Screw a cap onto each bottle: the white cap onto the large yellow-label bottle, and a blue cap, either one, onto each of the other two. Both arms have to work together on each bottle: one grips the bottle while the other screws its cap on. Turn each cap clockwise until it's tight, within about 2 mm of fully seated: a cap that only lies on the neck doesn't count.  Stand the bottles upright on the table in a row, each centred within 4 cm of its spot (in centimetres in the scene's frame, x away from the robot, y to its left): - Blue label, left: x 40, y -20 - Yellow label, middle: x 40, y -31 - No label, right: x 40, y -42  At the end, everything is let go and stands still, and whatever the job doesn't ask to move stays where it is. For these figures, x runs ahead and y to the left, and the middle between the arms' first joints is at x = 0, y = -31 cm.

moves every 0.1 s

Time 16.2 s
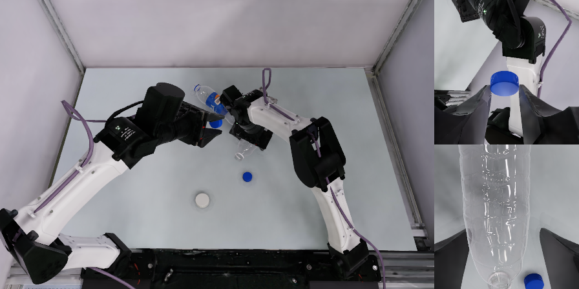C559 R524735393528590532584494446081 L496661364549560563524421556029

R491492502507502503500
R494491504506502503500
R496492504506502502500
R497493503505502502500
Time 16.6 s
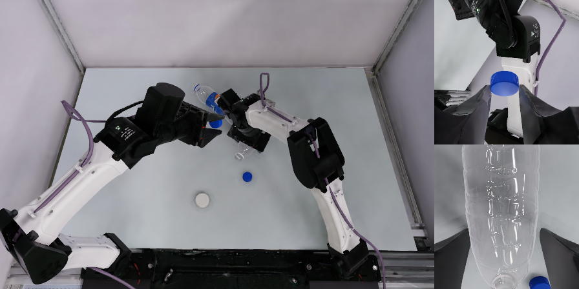C559 R522737393527590534584496446081 L496661364549560563524421557029

R497495502505502501500
R496496502504501501500
R496497502504501501500
R497496502504501501500
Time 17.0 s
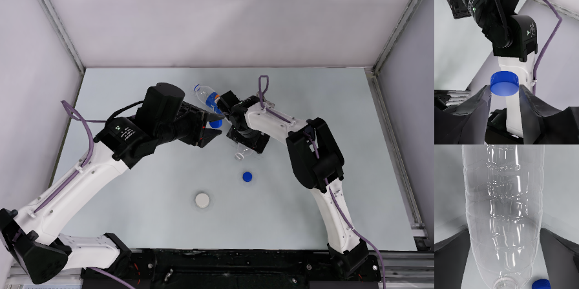C559 R521739392526590535584497445081 L496661364549560563524421557029

R498495502503501501500
R499494502503501501500
R499494502503501501500
R499493501
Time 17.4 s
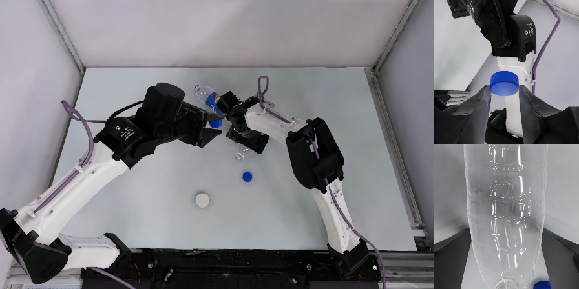C559 R521739393526590536584497445081 L496661364549560563524421557029

R500493501
R500494501
R500494501
R500494501
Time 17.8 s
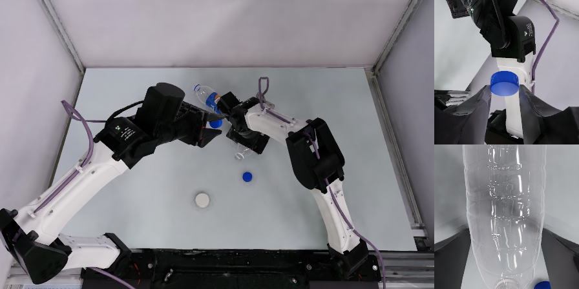C559 R521739393526589536583498445081 L496661364549560563524421557029

R500494501
R499494501
R499496501
R499498500
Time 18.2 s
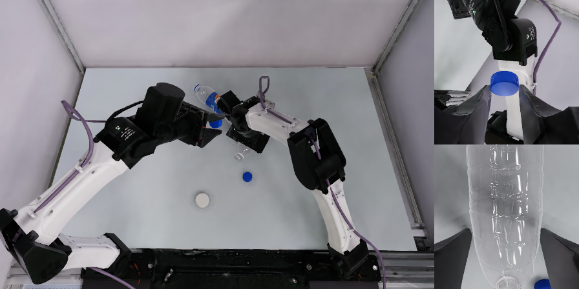C559 R521737393526589538583499445081 L496661364549560563524421557029

hold
hold
hold
R500500500500500500460
R500500500500500500460
